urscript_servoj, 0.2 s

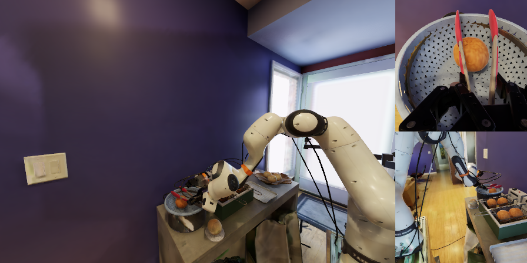R joints 1 29 20 -113 -126 156 -49, 673 239 138, 79 2 -62, 3 -100 0, 45. Camera 135 714 637, 70 -70 -12, -71 -71 -1
servoj([0.0230, 0.5092, 0.3421, -1.9748, -2.1917, 2.7299, -0.8479])
rq_move(125)

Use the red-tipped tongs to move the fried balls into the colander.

servoj([0.0228, 0.4702, 0.3422, -2.0010, -2.1664, 2.7409, -0.8639])
rq_move(242)
